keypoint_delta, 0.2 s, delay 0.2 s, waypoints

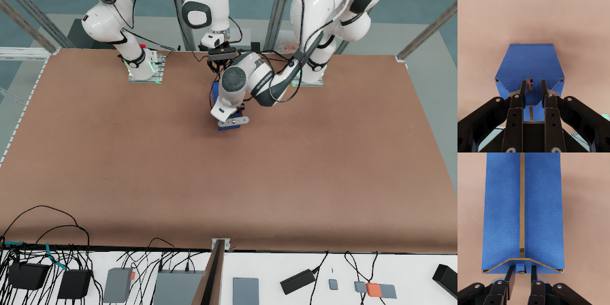R -30 742 665, 4 96 -26, -99 1 -15, 24. L 3 743 444, -4 97 25, -99 0 -16, 24. Camera 932, 1 95 32, 100 -1 0

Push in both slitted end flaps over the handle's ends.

R501491507495502503504501503 L508493503498498502498499502
